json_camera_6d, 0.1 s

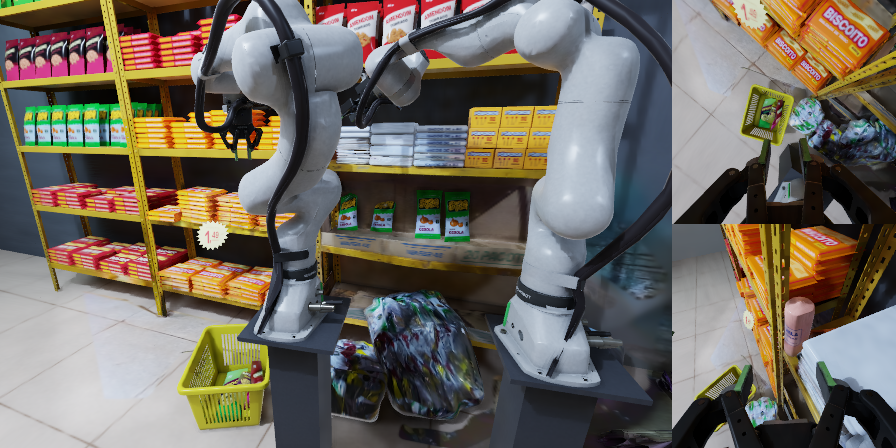R 31 -388 1148, -66 33 67, 63 -24 74, 77. L -314 -229 1051, -10 83 55, 91 -16 39, 38. Camera 1032, -1 -96 -29
{"right": {"position": [0.031, -0.388, 1.148], "rotation": [-0.407, -0.912, 0.053, 0.631, -0.238, 0.738], "gripper": 0.077}, "left": {"position": [-0.314, -0.229, 1.051], "rotation": [-0.411, -0.539, 0.736, 0.907, -0.155, 0.392], "gripper": 0.038}}

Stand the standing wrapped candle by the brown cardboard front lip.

{"right": {"position": [0.031, -0.389, 1.149], "rotation": [-0.407, -0.912, 0.053, 0.630, -0.238, 0.739], "gripper": 0.076}, "left": {"position": [-0.314, -0.229, 1.051], "rotation": [-0.411, -0.539, 0.735, 0.906, -0.156, 0.392], "gripper": 0.038}}
